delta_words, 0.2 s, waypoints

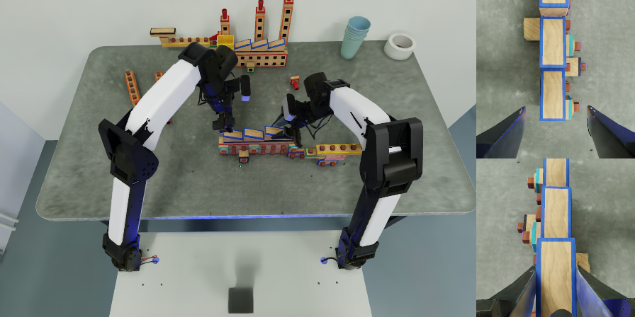R 101 716 481, -70 72 -1, -3 -1 100, 31. L -34 657 477, 25 97 -1, 2 -1 -100, 53. Camera 823, -1 88 48, 100 1 0

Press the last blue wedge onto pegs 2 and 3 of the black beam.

R down 5 tipnear 1 tipright 1 close 31 L right 0 open 1
